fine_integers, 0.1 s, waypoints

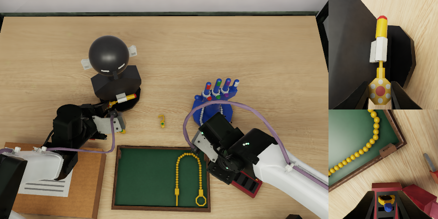R 199 -160 74, 15 4 -99, 83 -55 11, 24. L 371 157 59, 77 -41 -49, -61 -26 -75, 25. Camera 6 -1 871, 40 -1 -92, -1 -100 1
19935,-15974,7401,27160,14766,2387,2413,37056,15693,5876,-18066,17245,-14182,2482

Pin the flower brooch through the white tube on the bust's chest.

18916,-18355,8014,27876,13757,1029,2382,37038,16185,5559,-17902,17365,-13950,1176
